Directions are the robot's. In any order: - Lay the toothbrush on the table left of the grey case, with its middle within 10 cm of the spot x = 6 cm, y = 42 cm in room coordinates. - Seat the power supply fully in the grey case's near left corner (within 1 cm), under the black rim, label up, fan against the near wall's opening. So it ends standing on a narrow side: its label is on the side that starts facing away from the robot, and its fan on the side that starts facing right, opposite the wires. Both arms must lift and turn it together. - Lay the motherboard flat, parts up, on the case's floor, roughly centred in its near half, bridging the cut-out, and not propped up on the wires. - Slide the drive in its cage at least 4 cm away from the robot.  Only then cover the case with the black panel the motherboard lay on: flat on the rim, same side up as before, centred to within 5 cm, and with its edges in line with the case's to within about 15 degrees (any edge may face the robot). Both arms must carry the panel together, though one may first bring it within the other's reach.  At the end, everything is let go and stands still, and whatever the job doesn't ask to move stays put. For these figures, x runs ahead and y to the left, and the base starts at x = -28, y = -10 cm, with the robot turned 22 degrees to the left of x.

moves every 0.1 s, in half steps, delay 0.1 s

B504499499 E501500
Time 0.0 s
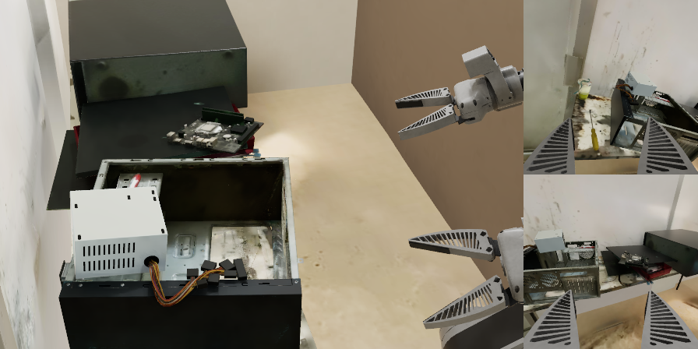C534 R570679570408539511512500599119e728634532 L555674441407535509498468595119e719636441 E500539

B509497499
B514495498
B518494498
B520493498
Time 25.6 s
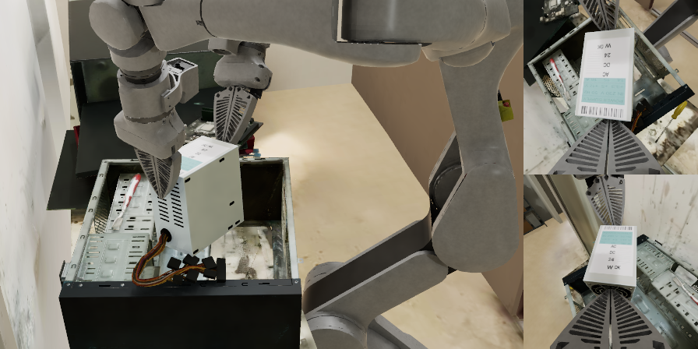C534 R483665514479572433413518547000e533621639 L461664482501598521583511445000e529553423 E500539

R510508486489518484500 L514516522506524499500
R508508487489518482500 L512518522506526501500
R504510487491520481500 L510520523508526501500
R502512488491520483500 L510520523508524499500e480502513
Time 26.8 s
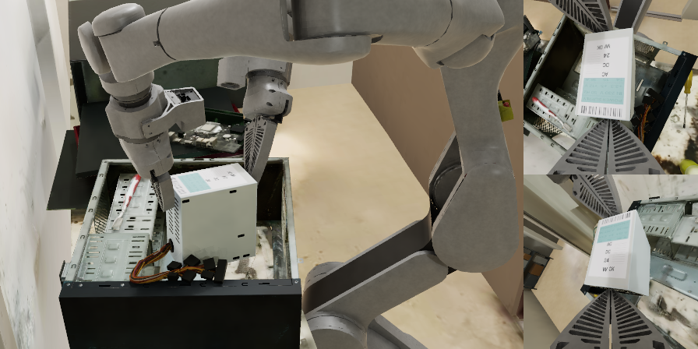C534 R495676507485569429448556565000e541631641 L461676489509597523548516413000e515556431 E500539

R497528482495522485500 L519536517501526494500e462506541
R496526478493520485500 L519536515499526496500
R494528477493520485500 L520538513499526496500
R494532477495522485500 L522538512499526494500
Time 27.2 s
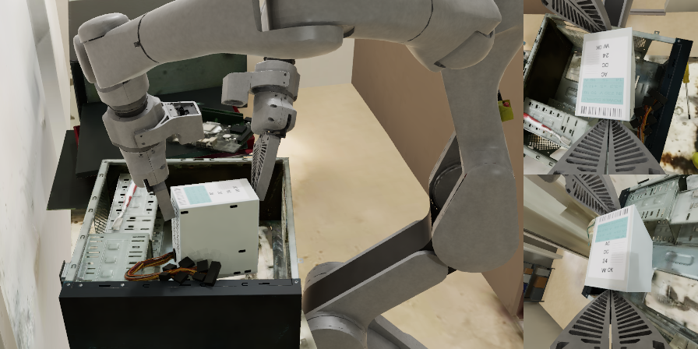C534 R497682503485568429463563568000e544637639 L461682491513597519533514407000e508558438 E500539

R494536475498522486500 L522540509497524492500
R493536473498520488500 L523544506497524492500
R489538471498520490500 L523548502497524494500
R487540472497520492500 L522548500497522494500
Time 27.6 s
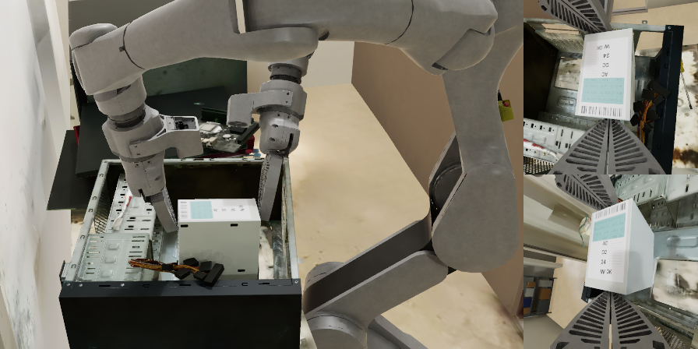C534 R499690497484569429480568571000e546645635 L461691491517598513516510402000e502562445 E500539

R485526484499514496500e499508492 L521530503499512494500
R484522490500512498500e493500493 L521528503499510494500
R474516488500512500500 L512528500497512496500
R477516486500512498500 L514530498497512496500
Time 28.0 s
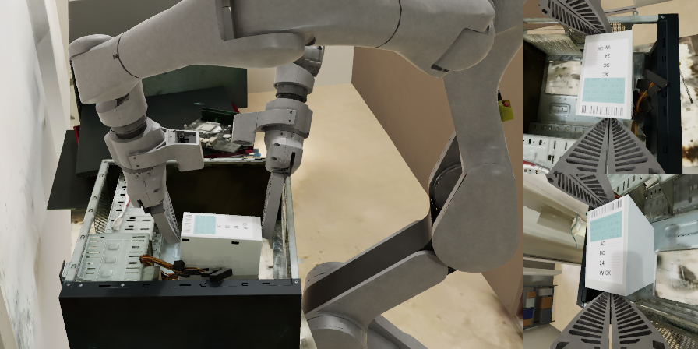C534 R500696493482569430489569571000e546648632 L462697491519598509507508401000e498566449 E500539

R481514493500510500500 L516520501499508494500
R481512497500508502500 L518518501499504494500
R479514497502508502500e489494498 L518516501499504496500
R479512497502508502500e486490498 L516516499
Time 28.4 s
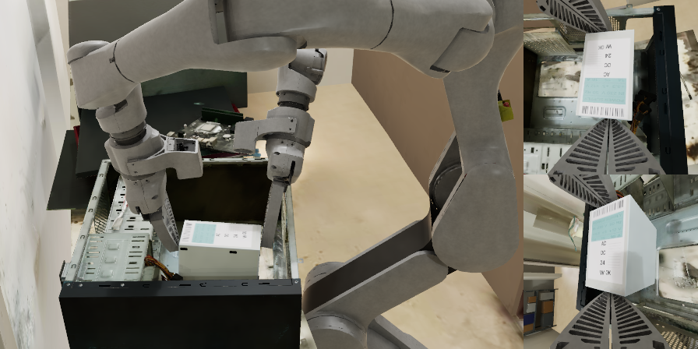C534 R501700491481570431494569572000e546650630 L462700490520598506503506400000e496568452 E500539

R473502498500508502500 L512516500499504496500
R473500496498506502500 L512516500
R477506498500506502500 L514514498499504496500
R479508497500506502500 L518514497499504496500
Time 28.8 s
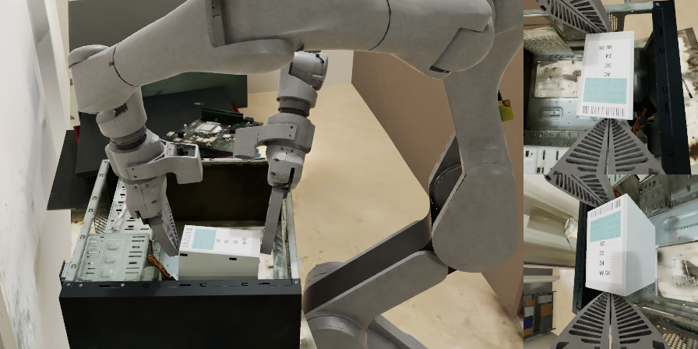C534 R500702490480570432496569572000e545650629 L462702490520598505502505400000e496569452 E500539

R480504499501506504500e488488502 L518510501
R480502503501506504500e488486504 L517506503
R474490502499504504500 L514504502
R476490502 L512504502
